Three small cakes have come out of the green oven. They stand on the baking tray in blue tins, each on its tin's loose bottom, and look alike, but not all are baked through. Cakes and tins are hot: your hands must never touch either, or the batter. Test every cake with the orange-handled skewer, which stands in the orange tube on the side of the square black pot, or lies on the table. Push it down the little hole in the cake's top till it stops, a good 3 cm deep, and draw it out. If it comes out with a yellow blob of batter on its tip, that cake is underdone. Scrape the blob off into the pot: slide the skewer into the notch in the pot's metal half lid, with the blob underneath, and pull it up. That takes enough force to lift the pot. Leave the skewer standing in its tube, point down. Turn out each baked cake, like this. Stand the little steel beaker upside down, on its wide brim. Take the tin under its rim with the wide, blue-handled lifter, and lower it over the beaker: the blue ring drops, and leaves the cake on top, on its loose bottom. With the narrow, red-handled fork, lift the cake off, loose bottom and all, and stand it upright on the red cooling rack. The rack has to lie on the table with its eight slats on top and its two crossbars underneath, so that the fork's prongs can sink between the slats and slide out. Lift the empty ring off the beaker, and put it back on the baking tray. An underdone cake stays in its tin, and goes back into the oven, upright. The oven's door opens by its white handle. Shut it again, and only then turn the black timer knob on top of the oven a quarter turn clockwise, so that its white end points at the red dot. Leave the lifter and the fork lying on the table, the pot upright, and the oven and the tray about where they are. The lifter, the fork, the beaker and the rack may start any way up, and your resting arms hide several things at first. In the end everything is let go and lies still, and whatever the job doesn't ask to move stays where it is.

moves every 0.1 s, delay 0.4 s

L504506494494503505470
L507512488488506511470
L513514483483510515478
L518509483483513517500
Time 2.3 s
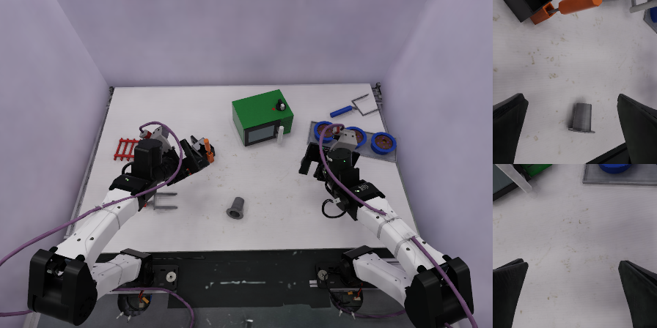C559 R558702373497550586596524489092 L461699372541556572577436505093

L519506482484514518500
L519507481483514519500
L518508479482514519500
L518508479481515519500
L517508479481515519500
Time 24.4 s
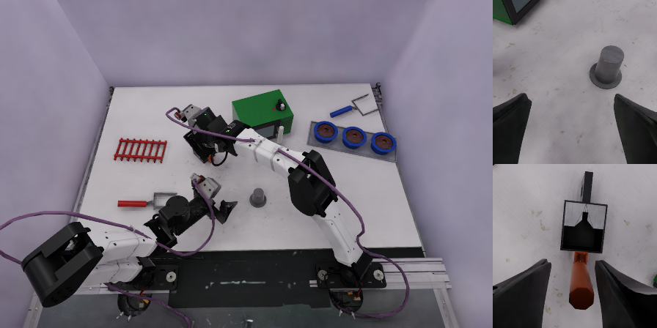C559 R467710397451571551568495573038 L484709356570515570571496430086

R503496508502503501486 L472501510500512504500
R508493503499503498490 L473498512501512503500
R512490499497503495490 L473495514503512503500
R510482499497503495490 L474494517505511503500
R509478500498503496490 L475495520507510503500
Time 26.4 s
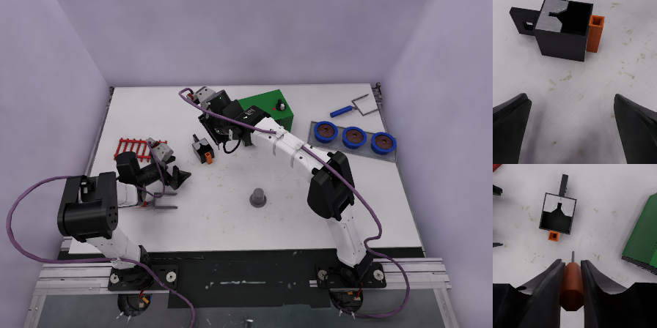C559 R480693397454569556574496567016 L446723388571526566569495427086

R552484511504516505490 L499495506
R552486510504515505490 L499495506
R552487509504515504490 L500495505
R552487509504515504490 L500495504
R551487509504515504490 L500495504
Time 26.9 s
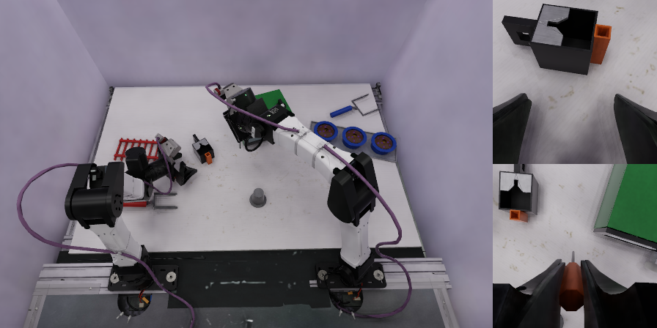C559 R499692399462570561583497555016 L450725393571526565568496427086

R550489508503514505490 L500495504
R549490507503514505490 L500495504
R550491506502513504490 L500495504
R549492504502513504490 L500495504
R549493503501512503490 L500496504
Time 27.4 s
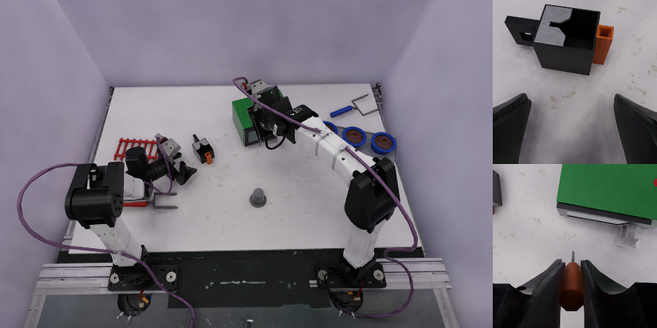C559 R515691401469570565589498545016 L450725393571526565569496427086

R550495500501512502490 L501497503
R550497499500512502490
R551499496499511501490
R551500495498511501490
R551502494497511500490
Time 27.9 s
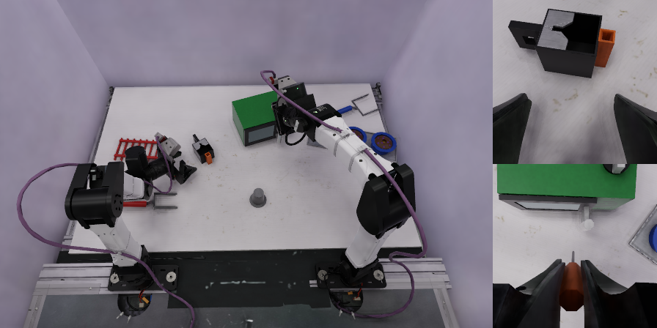C559 R534690403479569569595499531016 L450724395571525566569497427086

R550502494497511500490
R549502494497511500490
R549498495499510501490
R549494497500510501490
R549493500501510501490
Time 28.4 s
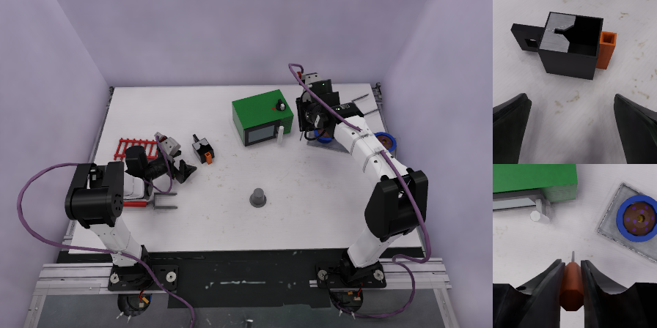C559 R550689404487570570598500518016 L450724395571525566569498427086

R547493502501510501490
R547494503500510500490
R546495504500510500490
R547495505500510500490
R547498504500510501490
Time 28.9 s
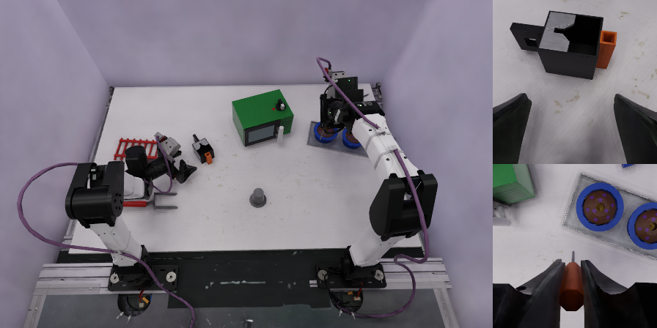C559 R568689405496572569600501505016 L450724395571525566568497427086

R548500503499510501490
R547499503499510501490
R547497504499510500490
R546497503500510500490
R547497502499510500490
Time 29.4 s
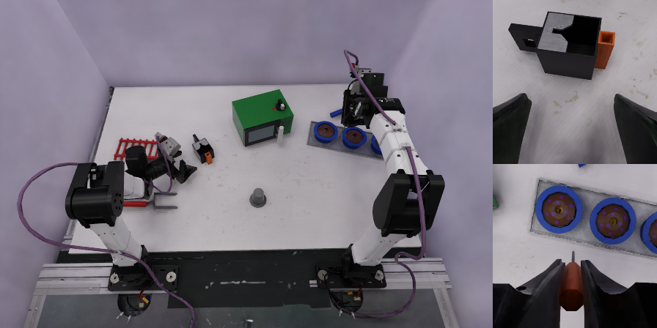C559 R584688407505572569600502491016 L450724394571525565568497427086

R547498501499510501490
R548497502499511501490
R547498501499511501490
R546499501499511500490
R546499501499510500490
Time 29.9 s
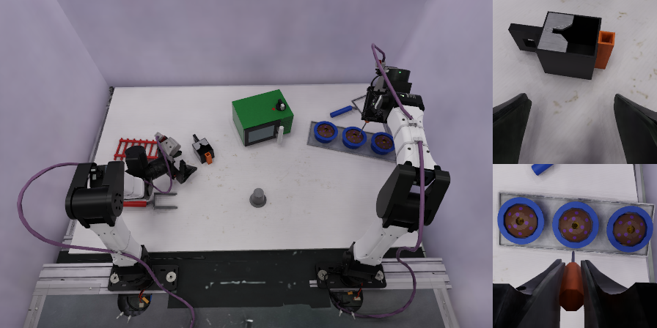C559 R601688409513573567598502479016 L450724394571525565568497427086

R542500503500510500490
R538502505501509499490
R526502503501506499490
R520506502501505499490
R518507501502504499490
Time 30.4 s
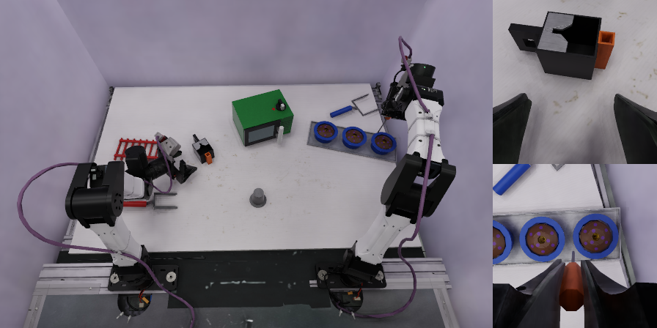C559 R618687411521574564594502466016 L450724394571525565568497427086

R518506502503504499490
R517509502503504498490
R514512501502503499490
R511516500501503499490
R510517499
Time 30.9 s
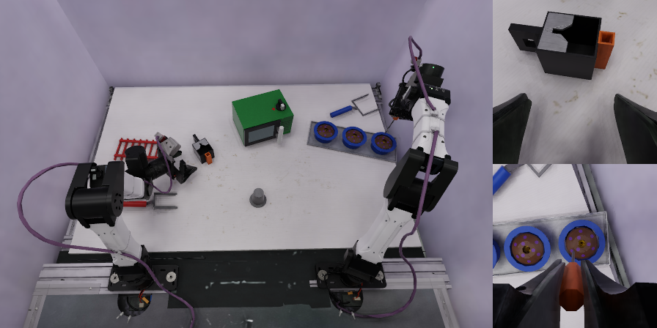C559 R625690412524574562592502462016 L450724394571525565568497427086

R510517498
R510517498500503499490
R510515498501503499490
R510511498501503499490
R510508498
